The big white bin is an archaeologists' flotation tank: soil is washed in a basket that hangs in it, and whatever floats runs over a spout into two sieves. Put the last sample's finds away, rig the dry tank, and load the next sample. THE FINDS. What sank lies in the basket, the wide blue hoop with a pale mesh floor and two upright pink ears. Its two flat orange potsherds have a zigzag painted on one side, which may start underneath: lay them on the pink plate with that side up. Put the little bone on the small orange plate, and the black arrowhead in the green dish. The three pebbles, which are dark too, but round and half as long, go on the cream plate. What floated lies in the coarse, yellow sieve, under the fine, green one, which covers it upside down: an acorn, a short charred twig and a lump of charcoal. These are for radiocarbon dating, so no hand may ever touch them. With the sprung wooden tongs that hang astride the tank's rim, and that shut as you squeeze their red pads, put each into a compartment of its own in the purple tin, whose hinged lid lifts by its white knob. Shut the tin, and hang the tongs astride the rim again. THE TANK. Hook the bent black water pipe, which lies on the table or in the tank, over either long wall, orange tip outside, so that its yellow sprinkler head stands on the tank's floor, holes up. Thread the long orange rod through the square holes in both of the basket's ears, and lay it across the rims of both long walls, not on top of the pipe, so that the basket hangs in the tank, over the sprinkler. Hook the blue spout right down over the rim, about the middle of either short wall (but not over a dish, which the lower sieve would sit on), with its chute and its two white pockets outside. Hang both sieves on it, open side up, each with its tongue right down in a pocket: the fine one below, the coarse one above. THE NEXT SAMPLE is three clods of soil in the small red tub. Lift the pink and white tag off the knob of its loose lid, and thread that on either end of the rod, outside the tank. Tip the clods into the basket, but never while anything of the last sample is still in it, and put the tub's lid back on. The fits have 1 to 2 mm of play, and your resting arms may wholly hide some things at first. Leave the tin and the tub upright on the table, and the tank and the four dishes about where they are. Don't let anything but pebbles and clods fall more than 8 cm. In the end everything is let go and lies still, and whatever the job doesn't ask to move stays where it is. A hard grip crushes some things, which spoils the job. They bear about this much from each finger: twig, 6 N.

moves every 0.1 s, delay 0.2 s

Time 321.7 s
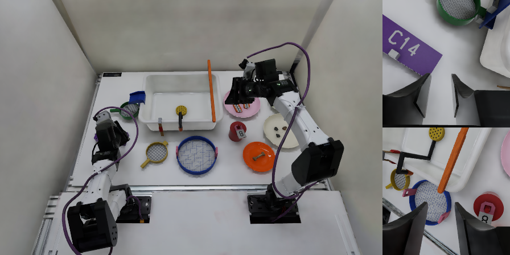C559 R542678391443566549582541540039 L425714370480554582588472539029

L508510472487480494500
L512508471486479493500
L513509470485476493500
L511507476487480495500
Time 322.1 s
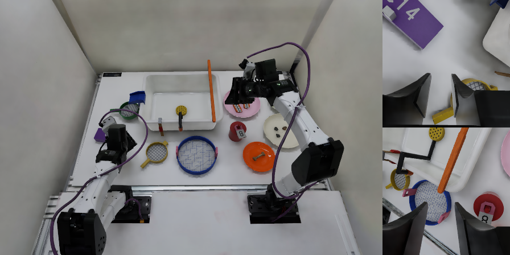C559 R542678391443566549582541540039 L431718362475566571579472554029

L514508476486480495500
L513511474483477495500
L520510474481475494500
L525509476480475494500
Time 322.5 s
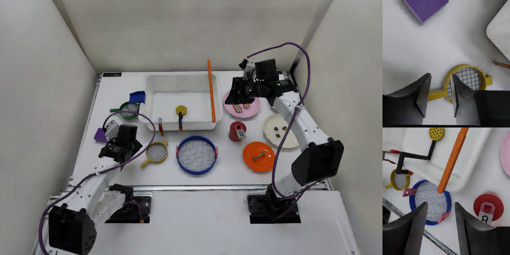C559 R542678391443566549582541540039 L438718356473576559569473567029

L512507481486478497500
L510507482486478499500
L510506484488480499500
L512505488488483500500
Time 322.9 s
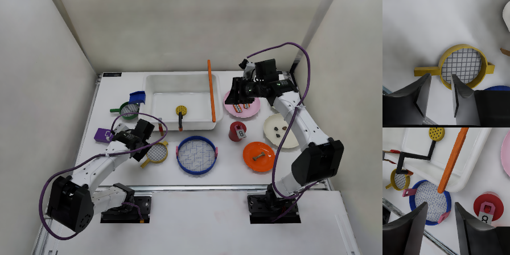C559 R542678391443566549582541540039 L448721351471587540556482581029

L511506489488484500500
L508506489489485500500
L508505490490487501500
L507506490491489502500
